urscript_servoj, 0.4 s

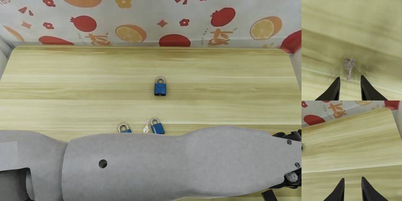R joints 38 -13 -23 124 -32 -38 16, 380 -371 130, 83 20 -53, 4 -95 -30, 23. L joints 40 0 -88 -84 -50 14 86, 312 -257 19, 1 0 -100, -33 94 0, 28. Camera 242 -56 561, 44 2 -90, 3 -100 -1
servoj([0.6602, -0.2312, -0.4040, 2.1632, -0.5628, -0.6588, 0.2761]) # right
rq_move(190) # right
servoj([0.6933, 0.0046, -1.5358, -1.4672, -0.8776, 0.2399, 1.5074]) # left
rq_move(177) # left

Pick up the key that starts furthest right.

rq_move(188) # right
servoj([0.7215, 0.0034, -1.5759, -1.4511, -0.8287, 0.2576, 1.4728]) # left
rq_move(199) # left
